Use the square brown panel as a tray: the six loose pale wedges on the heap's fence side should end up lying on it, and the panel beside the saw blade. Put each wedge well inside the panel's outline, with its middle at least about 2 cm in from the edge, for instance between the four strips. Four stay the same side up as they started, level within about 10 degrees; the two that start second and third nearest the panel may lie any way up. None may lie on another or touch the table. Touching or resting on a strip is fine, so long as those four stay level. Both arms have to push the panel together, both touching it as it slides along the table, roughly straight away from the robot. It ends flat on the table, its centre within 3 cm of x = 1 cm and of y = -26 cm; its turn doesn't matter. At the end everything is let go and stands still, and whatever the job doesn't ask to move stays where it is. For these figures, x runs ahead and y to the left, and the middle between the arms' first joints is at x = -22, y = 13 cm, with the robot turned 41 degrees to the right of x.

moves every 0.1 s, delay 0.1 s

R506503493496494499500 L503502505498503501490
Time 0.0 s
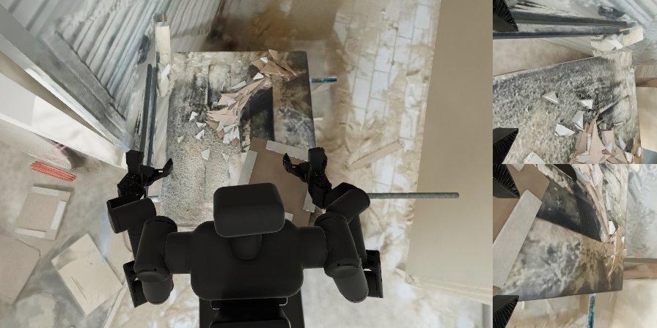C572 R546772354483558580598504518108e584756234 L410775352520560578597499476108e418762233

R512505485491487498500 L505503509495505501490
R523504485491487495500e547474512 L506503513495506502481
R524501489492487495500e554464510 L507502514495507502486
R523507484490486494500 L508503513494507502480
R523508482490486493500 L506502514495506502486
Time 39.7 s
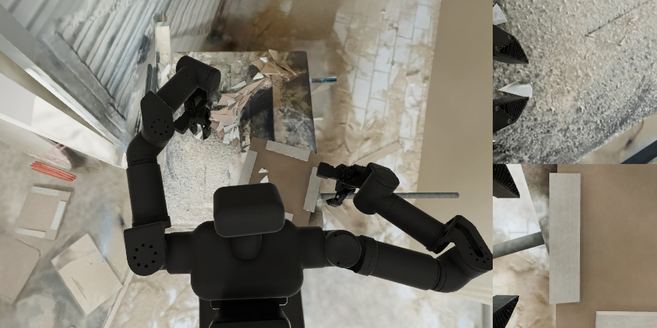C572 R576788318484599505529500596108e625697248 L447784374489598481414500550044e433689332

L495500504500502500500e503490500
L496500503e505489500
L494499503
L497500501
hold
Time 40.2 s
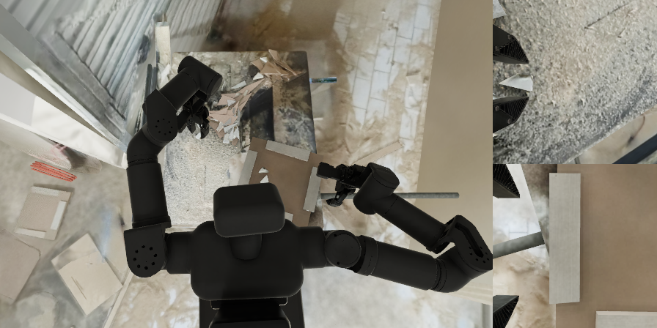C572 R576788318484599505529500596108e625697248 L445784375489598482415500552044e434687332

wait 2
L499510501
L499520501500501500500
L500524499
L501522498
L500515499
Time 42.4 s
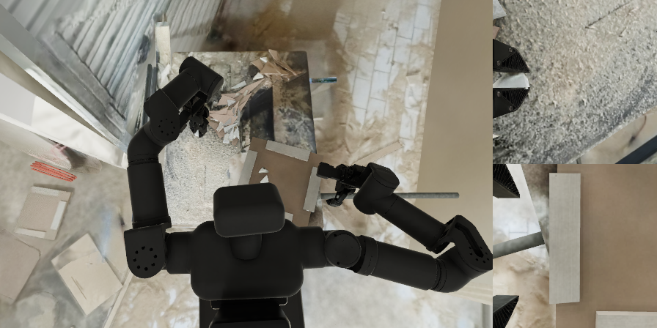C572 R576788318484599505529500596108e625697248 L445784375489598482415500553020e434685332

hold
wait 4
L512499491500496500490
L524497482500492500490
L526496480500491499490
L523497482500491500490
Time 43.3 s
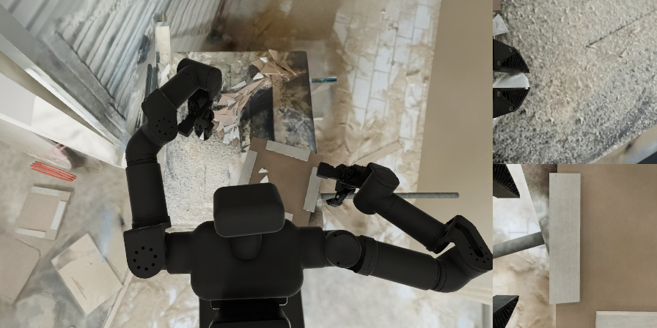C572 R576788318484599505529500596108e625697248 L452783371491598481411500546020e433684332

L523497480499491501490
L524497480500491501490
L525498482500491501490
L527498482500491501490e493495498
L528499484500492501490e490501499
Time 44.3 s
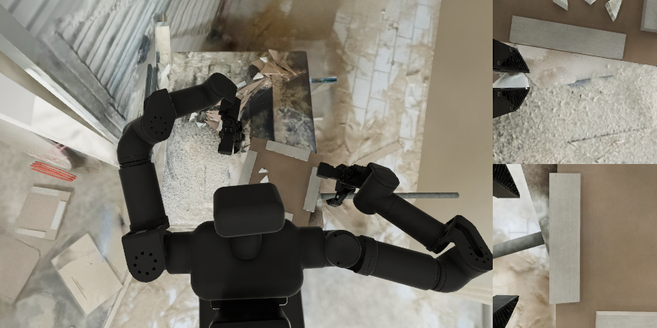C572 R576788318484599505529500596108e625697248 L482781355496598480401499513020e431676330

L537500489499491499490
L536500490500491500490e506512503
L536500492500491500490e504518504
L539501489499491499490
L537502491499492499490
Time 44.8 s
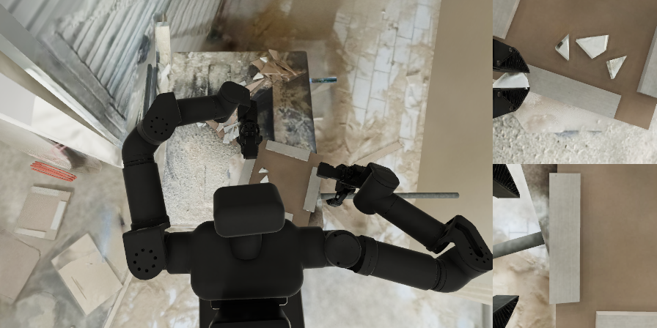C572 R576788318484599505529500596108e625697248 L498781351500598480400500496020e432680331

L535503492499492500490e512518503
L521503496500495500490e502520503
L520508494499496498490
L518511496500495499490
L518513496500496500490
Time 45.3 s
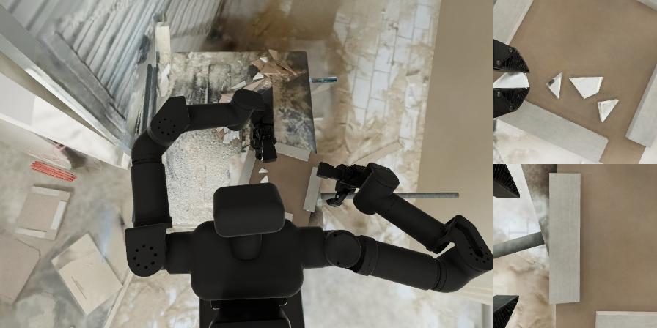C572 R576788318484599505529500596108e625697248 L513784348503598479401500483020e437687332

L511508497e501521501
L505509499e496525501
L504510498
L503510498
L502508500
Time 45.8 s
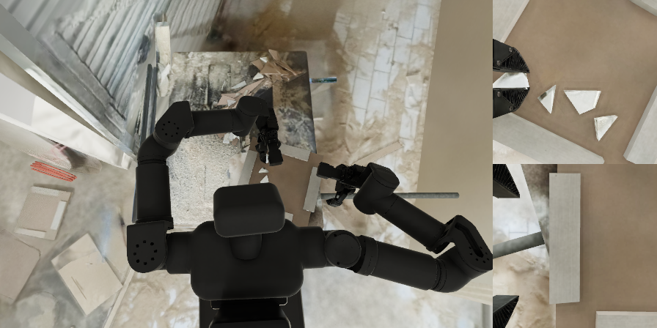C572 R576788318484599505529500596108e625697248 L516788347504598479402500481020e439695333

L501508500e497517499
L501508500e496520499
L503508498
L502506499
L501504501500499500516
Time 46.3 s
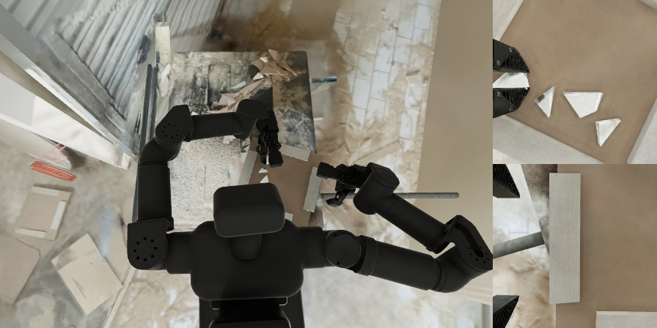C572 R576788318484599505529500596108e625697248 L517792347504598479402500481020e439701332

L501503500500499500516e498511499
L501502500500500500513e497510499
L502501499499500499506
hold
hold
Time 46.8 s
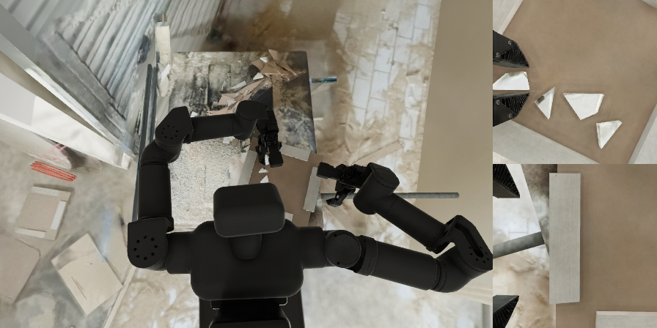C572 R576788318484599505529500596108e625697248 L517793347504598479402500480034e438703332

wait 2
L500488500
L500476500
L493472506500496499500
L485475510499492499500e477497499
L476483515499490500508e472503497
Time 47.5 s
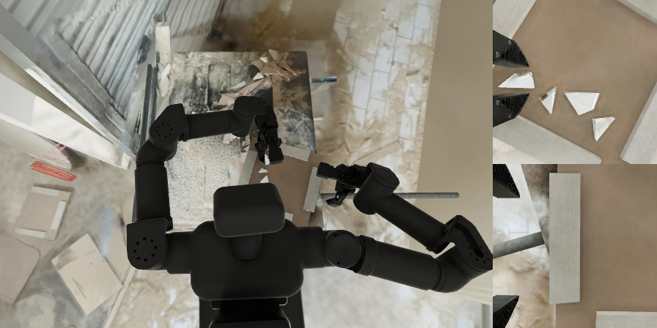C572 R576788318484599505529500596108e625697248 L515785349505598479403500477034e435700332

L475489516499490499508
L472493517498490499510
L472494517498490499506
L471495518499490499508
L470496519499490500506
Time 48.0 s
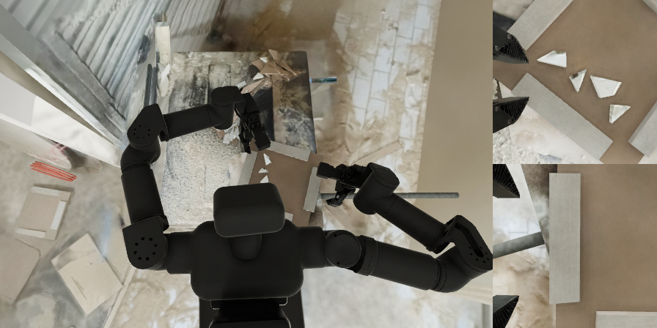C572 R576788318484599505529500596108e625697248 L502780357510597477409500460045e422701330

L471497519499490500508e479507493
L471498519499490499505e480508493
L471500518498489498507
L470500519499489499505
L471500519499490499508
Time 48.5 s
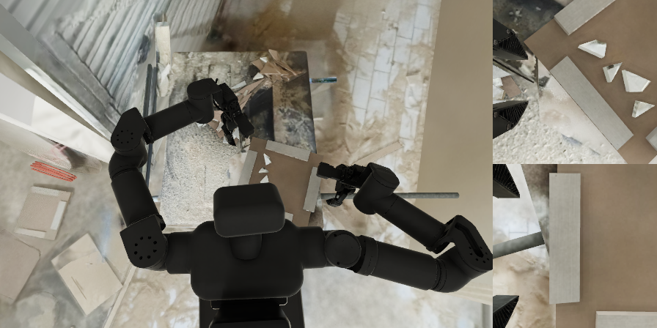C572 R576788318484599505529500596108e625697248 L487779366515596478417500444055e412702327

L471501518499490499506
L470502519499490499508
L470502519499490499506
L470502519499489499508e490509494
L470503518499489499505e491510494
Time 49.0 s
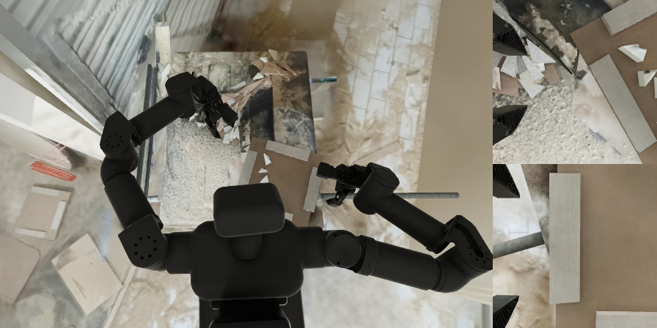C572 R576788318484599505529500596108e625697248 L472780376520596479428500431065e405703324

L471505518498490499505
L471505518499490499500
L471504519499489499500
L469504518499490499500
L469504518499490499500
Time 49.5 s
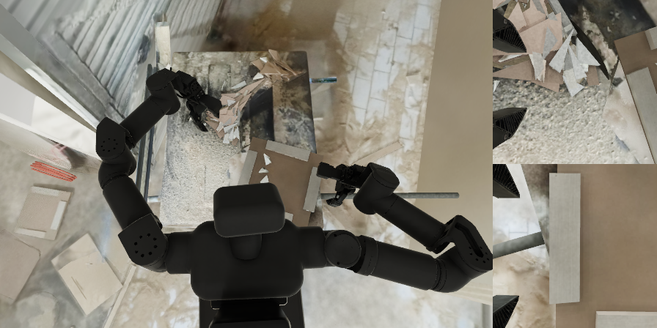C572 R576788318484599505529500596108e625697248 L459781384525595481440500420070e403705322

L469505518499489498500
L482503511499493499500
L484503510499495499500
L484502511500495499500
L480503511500493500500
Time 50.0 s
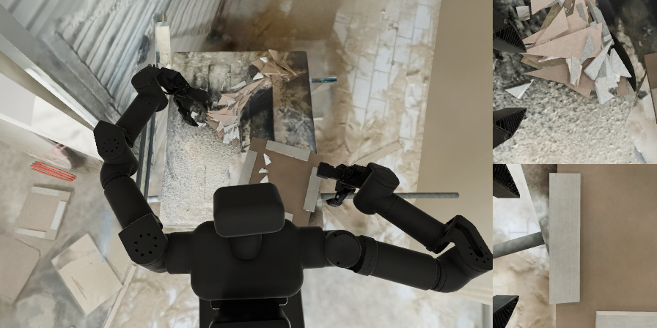C572 R576788318484599505529500596108e625697248 L447783393529594484453500412070e403707323

L490501506500496500500
L492501505499497499500
L492501505499497499500
L490502506500496500500
L493501505
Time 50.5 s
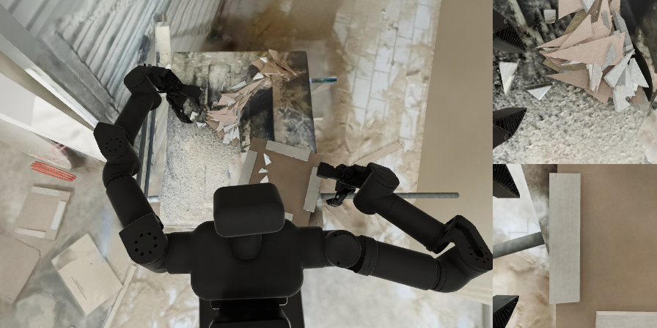C572 R576788318484599505529500596108e625697248 L441784396531594486459500409070e405708323

L495501504500498499500
L495501503
L494501502499498500500
L495501503
L496501503500498499500
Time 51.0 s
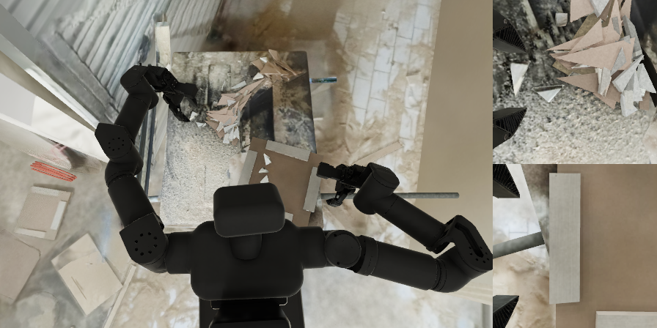C572 R576788318484599505529500596108e625697248 L438784398532594487462500407070e407708324

L498501501
hold
hold
hold
hold
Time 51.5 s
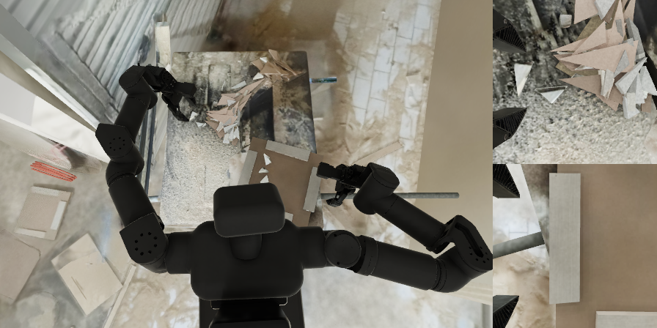C572 R576788318484599505529500596108e625697248 L437785399532594487464500407070e407709324

L501510500
L501520499500499500500
L500524498
L499522498
L499515500
L499509499
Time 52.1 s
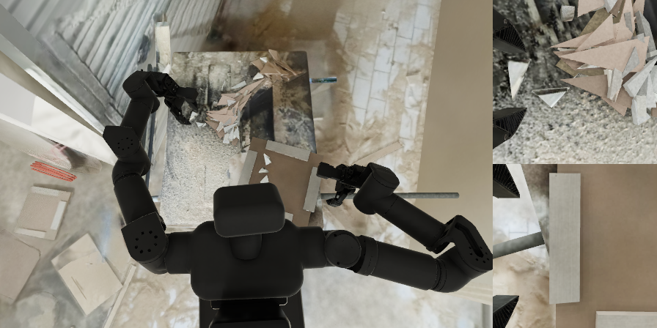C572 R576788318484599505529500596108e625697248 L438793399533594488464500407070e411712325

L498504500500499501460
L499502500500500501460
L499501499500500500460
L499501500500500500460
L499501499500500500460
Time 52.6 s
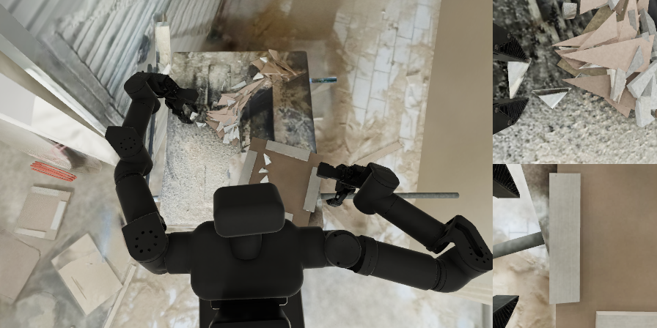C572 R576788318484599505529500596108e625697248 L437794399533594488465500406046e412713325

L500501499499500501460
L500497499
L500493500
L499478500
L499464501
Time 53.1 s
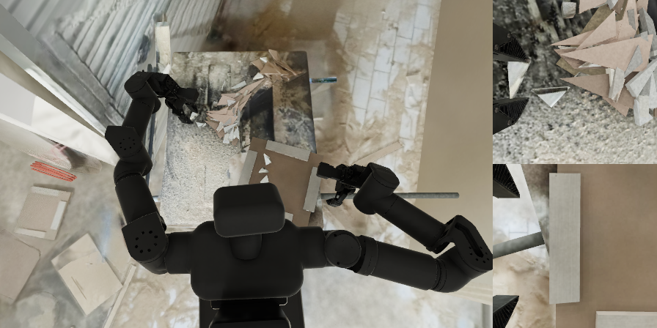C572 R576788318484599505529500596108e625697248 L437792398532594487465499406046e411712325

L500473502
L502489502
hold
hold
hold
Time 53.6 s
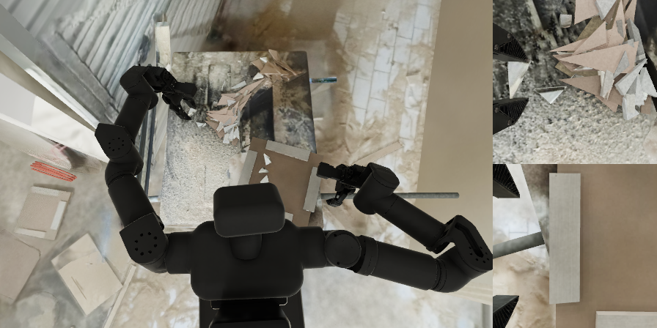C572 R576788318484599505529500596108e625697248 L437785398532594487465499406046e405708323

L509498489
L518498477
L521497473
L523497473
L523497472
L523497472
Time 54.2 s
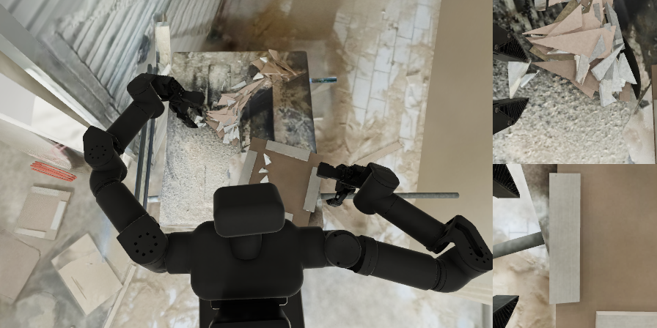C572 R576788318484599505529500596108e625697248 L446784388532594487466499406046e395707317

L523497472501500499490
L524497472e488505488
L522497472e491507491
L524498472
L525498473
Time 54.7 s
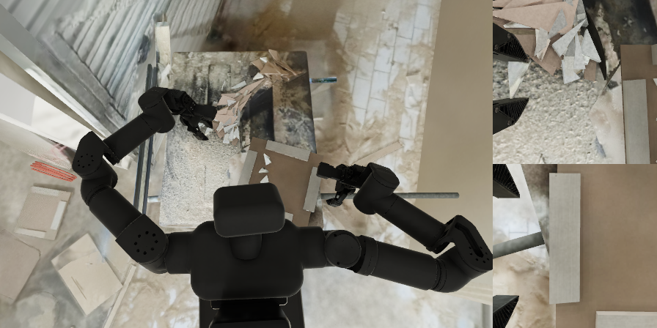C572 R576788318484599505529500596108e625697248 L457783374533594488466500406046e388707312

L525498474
L526498475
L527498476500500500490
L528498477
L530498479e510510506
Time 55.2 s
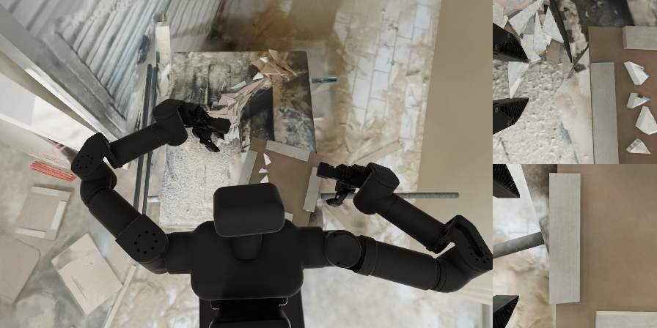C572 R576788318484599505529500596108e625697248 L469782361532594488467500406046e388708311

L531499480e513512508
L532499480
L533499483500500500490
L534499485
L534499485
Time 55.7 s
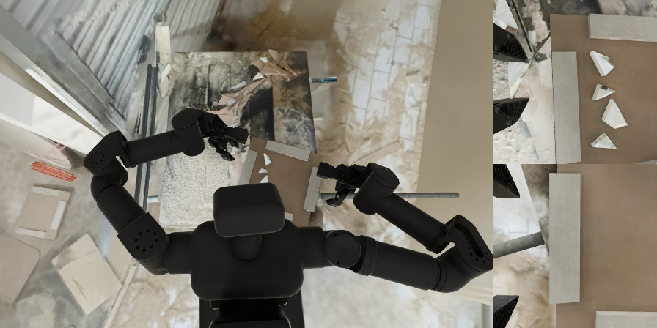C572 R576788318484599505529500596108e625697248 L485782352532594488467500405046e395712316

L534499487
L536499487
L535499487e527513510
L534499488500500499490e528514509
L535500488
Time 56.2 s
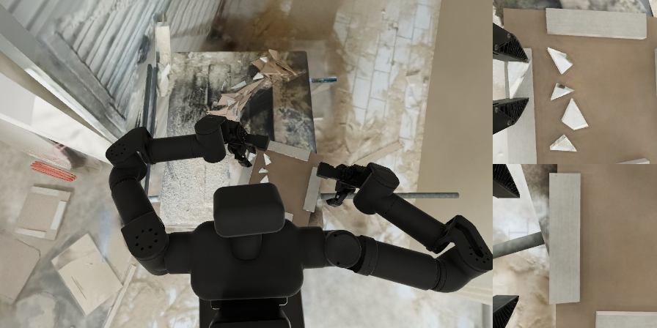C572 R576788318484599505529500596108e625697248 L501782346532594489467500406046e408716322

L535500489
L534501489
L535502489
L534502489500499500490
L527508492
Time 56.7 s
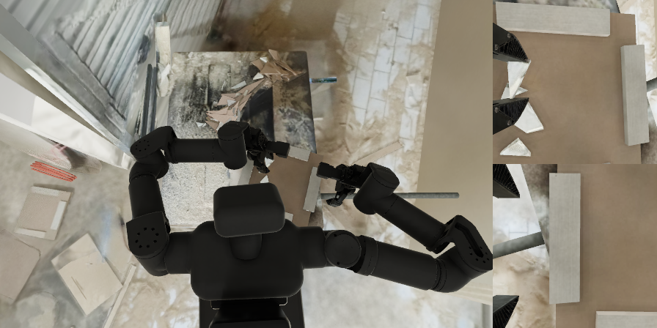C572 R576788318484599505529500596108e625697248 L519782339533594489468500405046e423721326

L520512494
L514513496
L510508497
L504509499
L501511501
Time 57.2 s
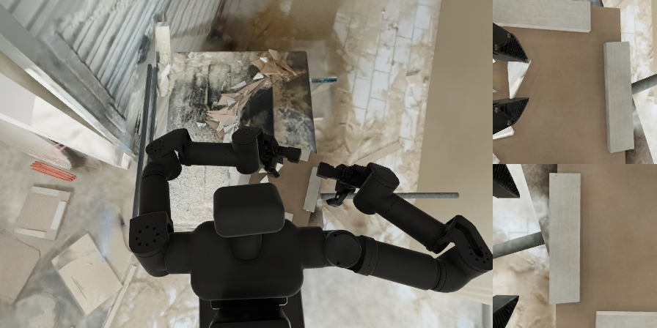C572 R576788318484599505529500596108e625697248 L527787337533594489468500405046e432724326

L501511500
L501509501
L501507500
L501507500e500498501
L501507501e500497501
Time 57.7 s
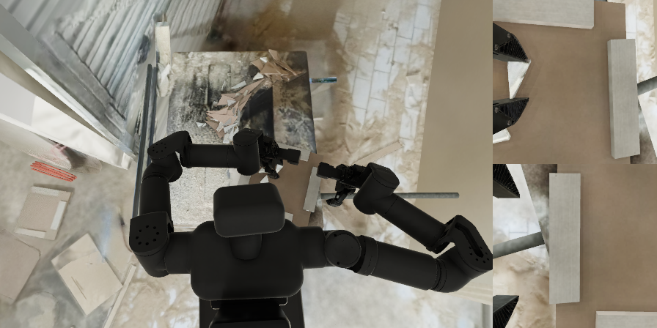C572 R576788318484599505529500596108e625697248 L527791336533594489468500405046e432726325

L500505502
L500503502500500500518
L500502501500500500518
L500502501500499500516
L500501500500500500507
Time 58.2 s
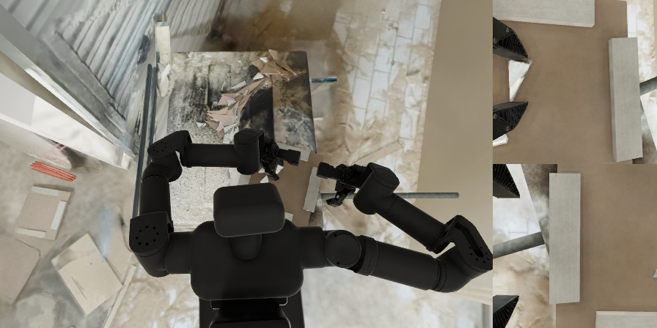C572 R576788318484599505529500596108e625697248 L528793337533594489468500405059e432726325

hold
hold
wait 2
L500488501
L499476501
L495470506500499499500
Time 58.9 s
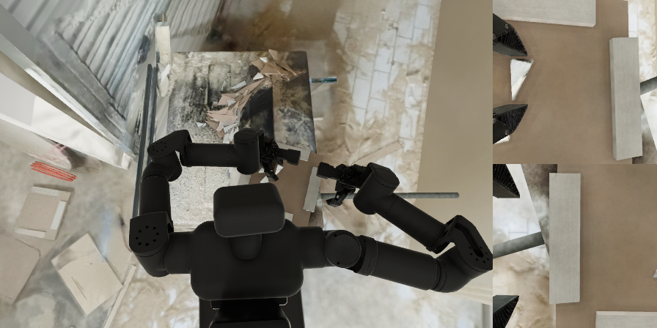C572 R576788318484599505529500596108e625697248 L527791337532594488468499405062e431725325

L489472509500498499500
L478481516501497500500
L473488518501497500500
L470494520500497500496
L471495519500497500500
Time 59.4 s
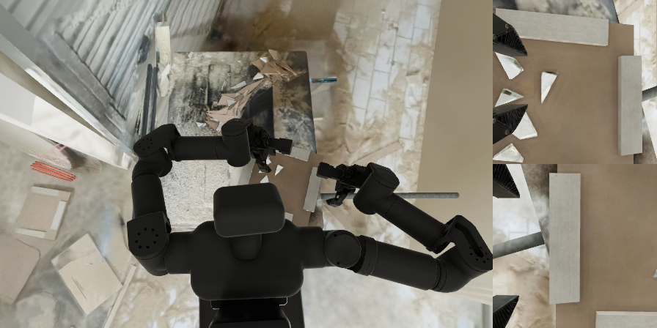C572 R576788318484599505529500596108e625697248 L519781342533594490472499404062e425719327

L470495520500497500495
L471495519500497500500
L470496520501497500500
L470496520501497500500
L469497521500497500495
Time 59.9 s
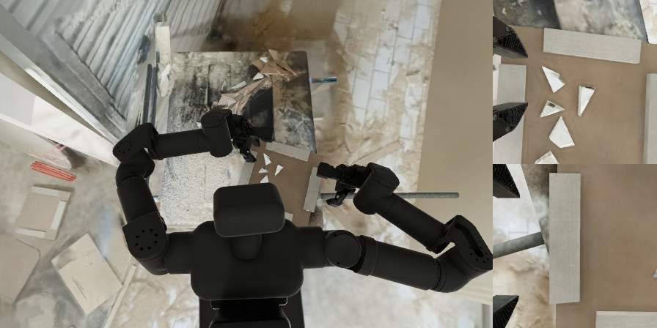C572 R576788318484599505529500596108e625697248 L503779353533594491477499403058e411715324

L470497521500497500495
L469499521500496500495
L469500520500496500500
L469500521500497500500
L469499521501497500500
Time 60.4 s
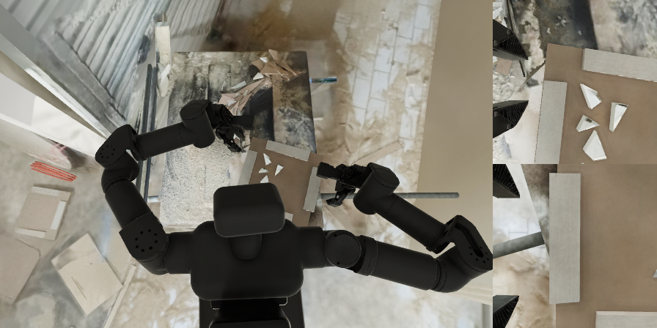C572 R576788318484599505529500596108e625697248 L488778363534594493482499402052e401712320

L468500521501496500495
L469500520500497500495
L469500520500497500500
L468500521500496501500
L468501520500496501500
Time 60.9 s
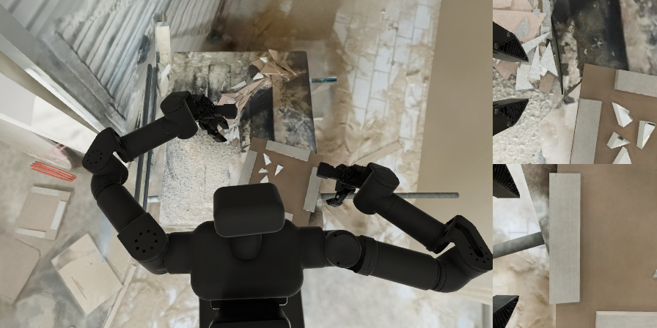C572 R576788318484599505529500596108e625697248 L472778373535594495487500401048e394710316

L469500520500497500500e493503494
L469501520500497500500e494504494
L470502520500496500500
L482501512
L483502511
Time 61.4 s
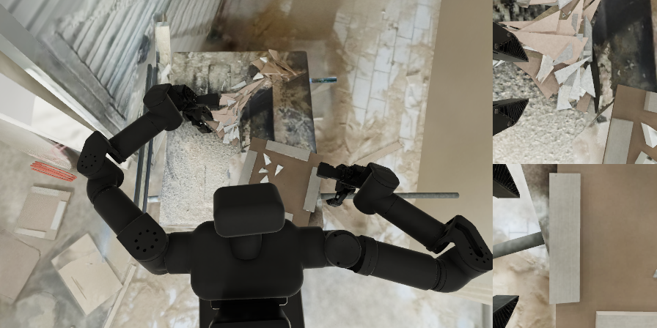C572 R576788318484599505529500596108e625697248 L458779382534594497492499400048e391710313

L483503512500499499500
L480504513
L489503506
L492505505500498500500
L492506505
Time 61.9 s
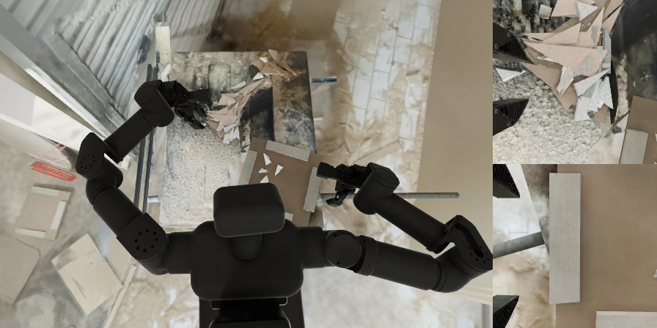C572 R576788318484599505529500596108e625697248 L451780387535594497494499400048e390710313

L492506505
L494505504
L495505503
L496504503
L496504503500499500500
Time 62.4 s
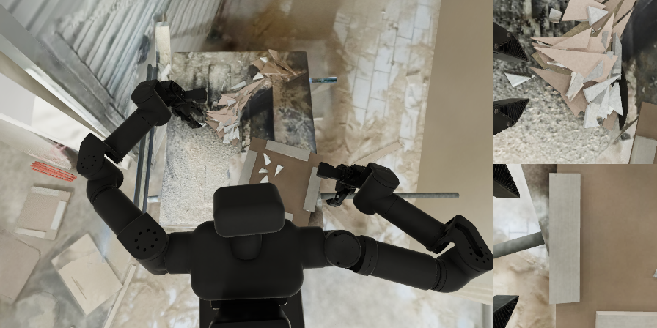C572 R576788318484599505529500596108e625697248 L447782389535594498495500400048e390711313

L496504503
L496504502
L498503501
hold
hold
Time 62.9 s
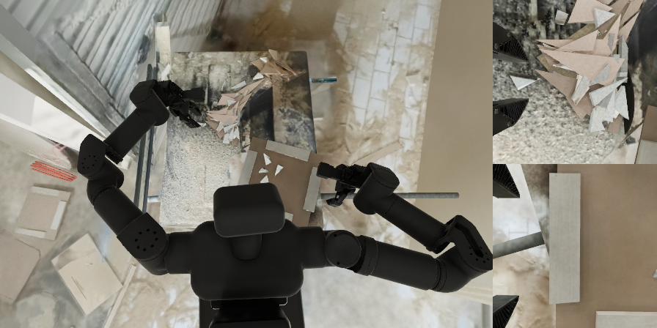C572 R576788318484599505529500596108e625697248 L445784390535594498496500400048e391711313

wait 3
L500510500
L500520500500499500500
L500524498
L500522498
L500514499
L500508499
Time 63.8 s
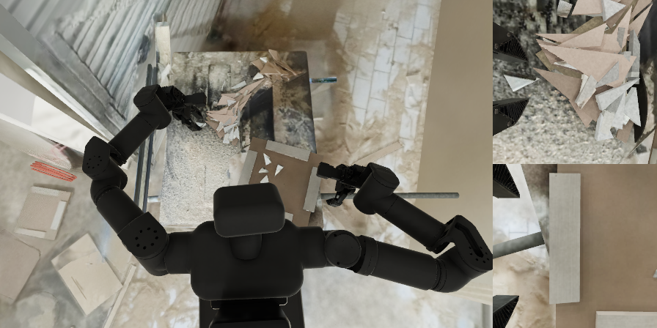C572 R576788318484599505529500596108e625697248 L445792390535594499497500400048e392715313

L500503500500500500460
L500501500500500500460
L500500500500500501463
L500501500500500501479
L500501499500500500479
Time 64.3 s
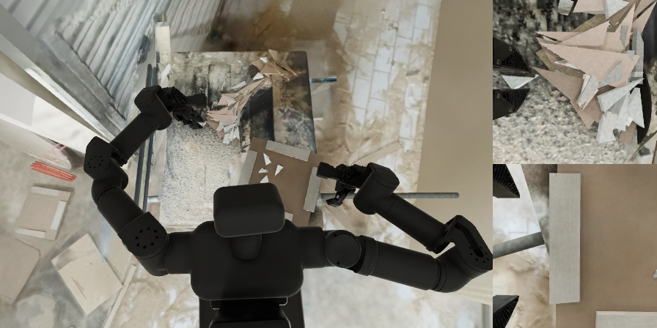C572 R576788318484599505529500596108e625697248 L446793390535594499497500400022e392715313

L500501499500500500479
L500497499
L500493499
L500477500
L500463502
L500471504
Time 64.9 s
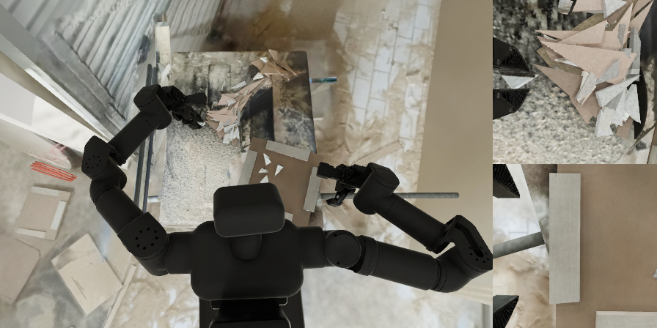C572 R576788318484599505529500596108e625697248 L445791389534594498497499400022e392714313

L500488503
hold
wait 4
L510498488
L519497477500502500490
L523498472500504500490
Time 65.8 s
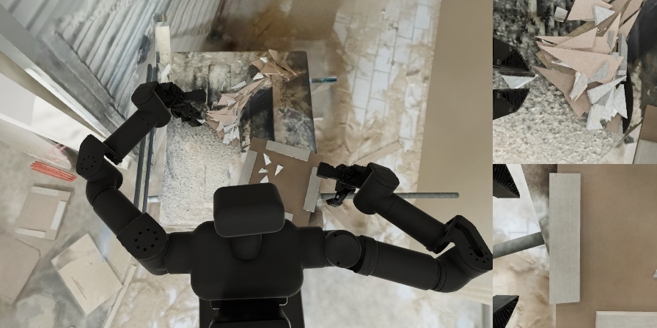C572 R576788318484599505529500596108e625697248 L447783387534594499497500400022e389711312

L522499472500503500490
L522499471500503500490
L523498470500504499490
L523498471500504499490
L524498472500503500490
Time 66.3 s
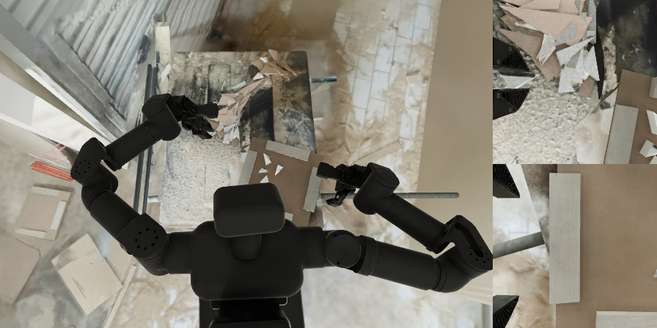C572 R576788318484599505529500596108e625697248 L459782373535594497492500400022e387712309

L525498472500503500490e502510499
L526498472500504500490e504512500
L528499472500504499490
L528499474500503499490
L528499475500503500490
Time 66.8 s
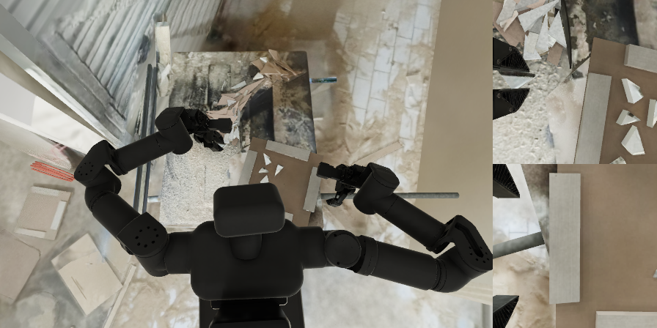C572 R576788318484599505529500596108e625697248 L471781359534594495487500401022e388715309

L529499475500504500490
L530499475500504500490
L530500476500503500490
L531500477500503499490
L531501477500504499490
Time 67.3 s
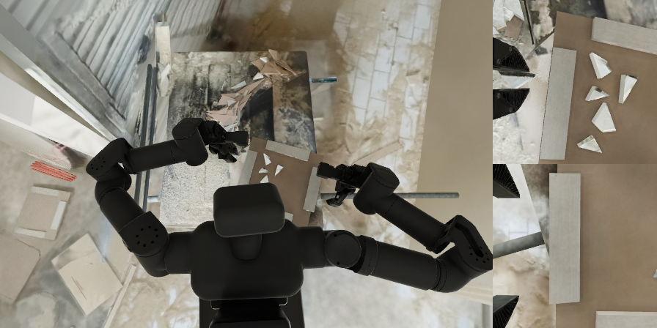C572 R576788318484599505529500596108e625697248 L485781347534594494482500402022e395719313

L531501478500504500490
L532500478500503500490
L532500479500503500490
L532500479500504500490
L532501479500504500490
